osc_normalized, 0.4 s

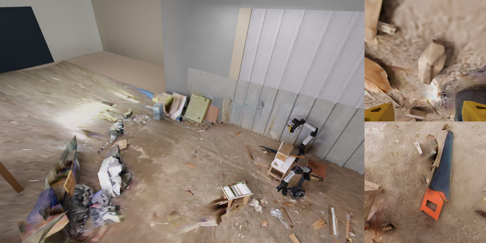R 275 -314 305, 46 -1 -89, -2 -100 0, 94. L 224 560 -197, -40 4 -92, -7 -100 -1, 50. Camera 1019 2453 2089, 32 -75 -58, -92 -39 0

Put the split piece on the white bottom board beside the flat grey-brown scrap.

[0.000, 0.000, 0.000, 0.000, 0.000, 0.000, -1.00, -0.003, -0.002, -0.001, 0.000, 0.000, 0.000, -0.04]
